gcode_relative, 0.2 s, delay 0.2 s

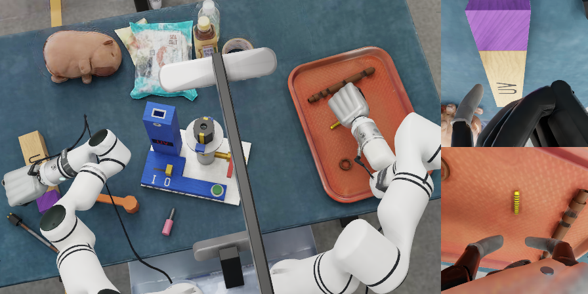R 411 -409 67, 13 -31 -94, 93 37 1, 28, tips 2 95 125, -13 120 150, -14 79 83, -30 81 74, -49 81 77. L 405 428 87, 51 7 -85, -14 99 0, 77, tips 9 77 138, 25 144 148, 27 71 84, 38 79 72, 51 86 60. Camera -53 46 1417, 31 -7 -95, -22 -98 0

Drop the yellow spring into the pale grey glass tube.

T1 G91 G1 X-3.5 Y14.2 Z-10.4 A0.0 B0.1 C0.1 S27.0
T2 G91 G1 X0.0 Y0.0 Z0.0 A0.0 B0.0 C0.0 S81.9
